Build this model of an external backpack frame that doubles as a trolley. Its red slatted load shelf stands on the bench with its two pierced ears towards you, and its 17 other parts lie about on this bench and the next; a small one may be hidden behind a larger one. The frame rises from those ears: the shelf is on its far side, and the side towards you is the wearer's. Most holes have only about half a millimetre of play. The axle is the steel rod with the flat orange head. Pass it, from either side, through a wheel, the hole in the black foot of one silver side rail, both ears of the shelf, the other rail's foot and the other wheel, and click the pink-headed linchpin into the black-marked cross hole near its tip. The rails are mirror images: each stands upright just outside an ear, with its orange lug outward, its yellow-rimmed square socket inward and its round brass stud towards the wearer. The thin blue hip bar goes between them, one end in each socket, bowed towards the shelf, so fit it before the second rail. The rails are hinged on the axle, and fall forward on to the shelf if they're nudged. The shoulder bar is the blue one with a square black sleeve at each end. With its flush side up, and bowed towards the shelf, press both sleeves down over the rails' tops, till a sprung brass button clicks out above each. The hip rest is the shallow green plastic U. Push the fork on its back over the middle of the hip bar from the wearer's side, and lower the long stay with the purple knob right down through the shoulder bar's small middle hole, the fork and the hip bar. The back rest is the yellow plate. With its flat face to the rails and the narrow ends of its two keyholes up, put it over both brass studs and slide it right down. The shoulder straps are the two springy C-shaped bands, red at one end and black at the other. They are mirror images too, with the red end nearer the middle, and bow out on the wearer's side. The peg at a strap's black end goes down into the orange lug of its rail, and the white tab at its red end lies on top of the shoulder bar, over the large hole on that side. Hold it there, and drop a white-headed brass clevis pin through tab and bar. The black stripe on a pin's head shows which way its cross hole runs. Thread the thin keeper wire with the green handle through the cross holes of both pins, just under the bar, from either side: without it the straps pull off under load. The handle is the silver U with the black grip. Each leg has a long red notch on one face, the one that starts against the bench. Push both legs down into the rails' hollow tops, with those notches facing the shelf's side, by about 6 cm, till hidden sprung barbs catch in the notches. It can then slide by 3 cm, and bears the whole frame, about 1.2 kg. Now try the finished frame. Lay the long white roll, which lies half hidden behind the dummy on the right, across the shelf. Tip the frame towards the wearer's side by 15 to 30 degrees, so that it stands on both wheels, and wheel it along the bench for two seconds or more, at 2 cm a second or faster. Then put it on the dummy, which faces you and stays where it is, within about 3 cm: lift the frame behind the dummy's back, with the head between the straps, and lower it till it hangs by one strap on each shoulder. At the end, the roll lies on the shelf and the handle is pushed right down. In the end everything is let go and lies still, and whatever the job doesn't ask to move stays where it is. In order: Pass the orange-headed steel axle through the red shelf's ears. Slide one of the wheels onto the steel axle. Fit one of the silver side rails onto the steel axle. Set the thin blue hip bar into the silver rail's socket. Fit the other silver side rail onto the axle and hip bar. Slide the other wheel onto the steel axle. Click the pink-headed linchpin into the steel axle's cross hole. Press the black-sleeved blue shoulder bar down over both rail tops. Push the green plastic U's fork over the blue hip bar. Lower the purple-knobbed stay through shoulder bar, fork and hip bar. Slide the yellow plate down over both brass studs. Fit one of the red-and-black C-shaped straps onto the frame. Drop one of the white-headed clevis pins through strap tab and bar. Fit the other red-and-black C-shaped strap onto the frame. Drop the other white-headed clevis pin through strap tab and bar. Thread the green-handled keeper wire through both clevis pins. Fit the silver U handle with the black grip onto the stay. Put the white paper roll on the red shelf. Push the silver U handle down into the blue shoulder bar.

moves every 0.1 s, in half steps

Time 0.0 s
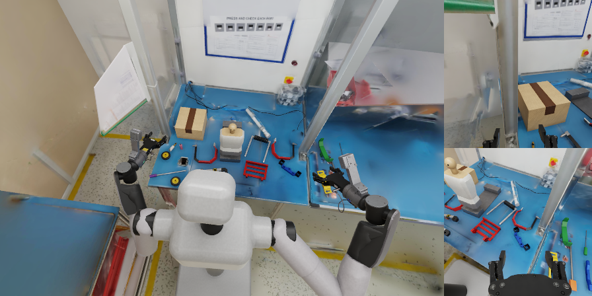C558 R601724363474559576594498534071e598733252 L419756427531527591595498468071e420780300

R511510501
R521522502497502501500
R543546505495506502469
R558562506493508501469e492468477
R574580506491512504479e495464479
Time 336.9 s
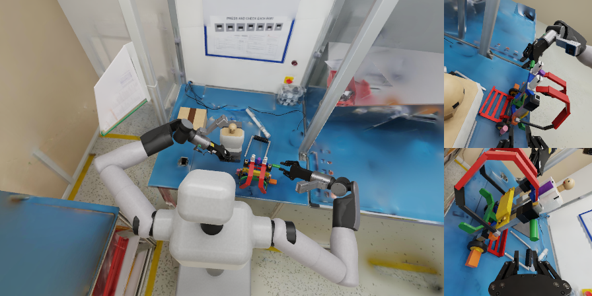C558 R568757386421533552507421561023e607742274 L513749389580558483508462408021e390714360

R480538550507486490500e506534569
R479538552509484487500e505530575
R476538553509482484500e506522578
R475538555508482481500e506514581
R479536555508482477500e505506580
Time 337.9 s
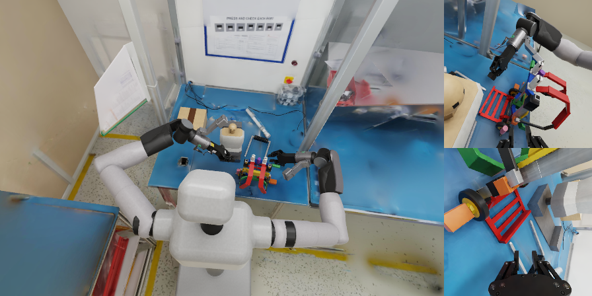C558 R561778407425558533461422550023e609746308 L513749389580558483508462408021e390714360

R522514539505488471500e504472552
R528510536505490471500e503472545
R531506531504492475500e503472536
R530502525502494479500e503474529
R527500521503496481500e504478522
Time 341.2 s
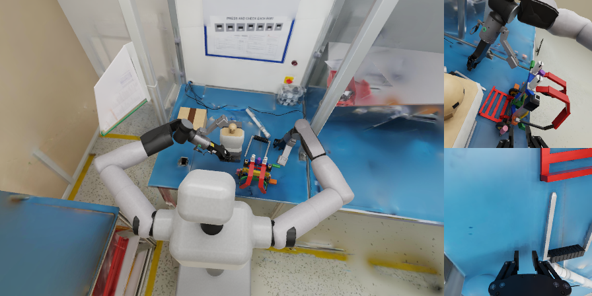C558 R574788430485596525409477534023e606717338 L513749389580558483508462408021e390714360

R434488517493496483500e463452555
R443480513491496479500e458442557
R462474511493498476500e455436549
R485470510496502473500e459436537
R501472507499502477500e468446526
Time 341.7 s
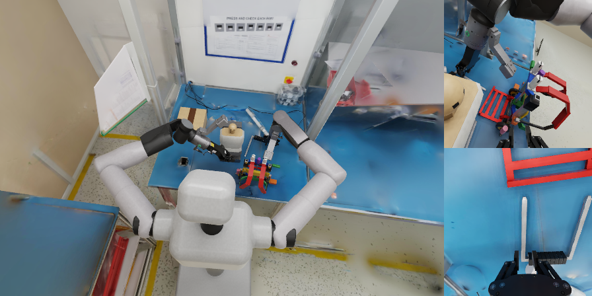C558 R564785432501598519406494535023e597705349 L513749389580558483508462408021e390714360

R503478506499502486500e479464514
R503490504499502493500e490484506
R501496503
hold
hold
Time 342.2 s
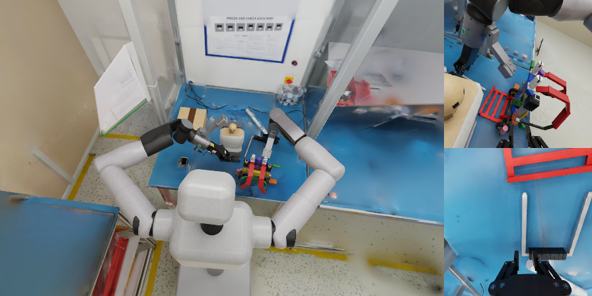C558 R564782432508598519407500536023e594701351 L513749389580558483508462408021e390714360

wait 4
R502512501
R503522504
R503534504
R504536505
R504534505e491496509
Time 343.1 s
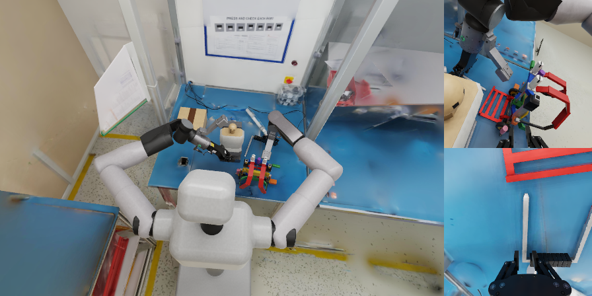C558 R565788433508598519406501535023e594702352 L513749389580558483508462408021e390714360

R504530505e489494508
R506520506
R504514505
R502510501
R502506501
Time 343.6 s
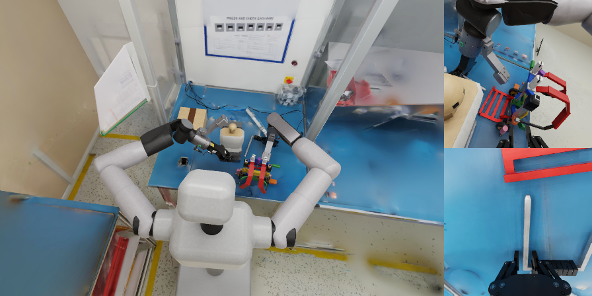C558 R565792434508598518406501535023e592702354 L513749389580558483508462408021e390714360

R501502503502500501477
R500502500502500501477
R501502498500500500489
R500502500500500500494
R500502500500500500494
R500502500500500500494
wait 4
L486504501503498499500
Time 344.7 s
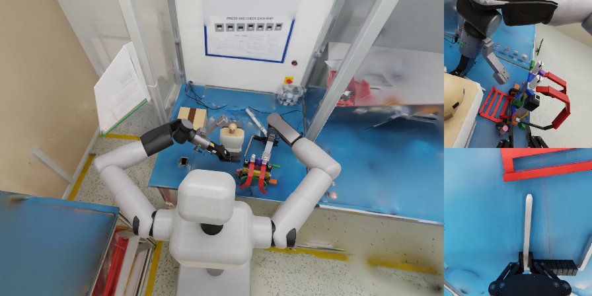C558 R565792434508598519406501535008e592702354 L513749389580558483508463408021e389714358

L471508503504496497500
L444520506506492497500
L423530508511486497500
L398536508514482496500
L383540505514480496500
